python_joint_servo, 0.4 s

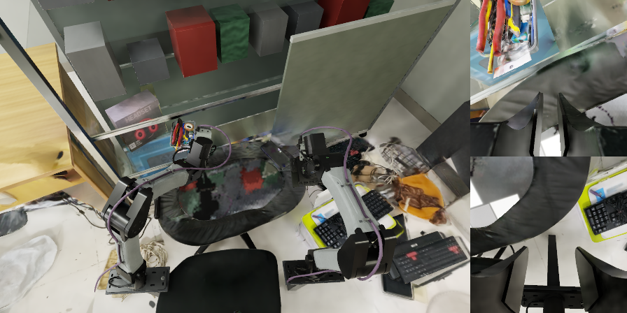R joints 5 76 68 -58 1 2, 274 -288 558, 40 2 -91, 5 -100 0, 56. L joints -33 110 72 2 -30 -7, 461 104 502, 86 3 -51, -8 -98 -20, 16. Camera -150 -11 1383, 56 -4 -83, -5 -100 1
right.servo_j([0.088, 1.333, 1.192, -1.015, 0.018, 0.039])
right.gripper.move(0.056)
left.servo_j([-0.584, 1.915, 1.256, 0.030, -0.529, -0.122])
left.gripper.move(0.016)

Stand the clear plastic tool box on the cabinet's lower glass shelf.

right.gripper.move(0.055)
left.servo_j([-0.588, 1.889, 1.234, 0.060, -0.553, -0.124])
